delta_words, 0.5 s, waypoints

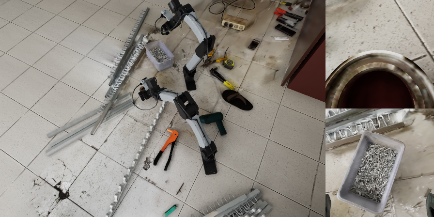R 30 964 1251, -45 82 35, 62 1 78, 97. L -126 1245 932, -48 66 58, 77 0 64, 98. Camera 1282, 0 85 53, 100 0 0

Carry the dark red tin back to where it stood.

R right 0 open 1 L down 1 near 1 tipaway 0 close 18
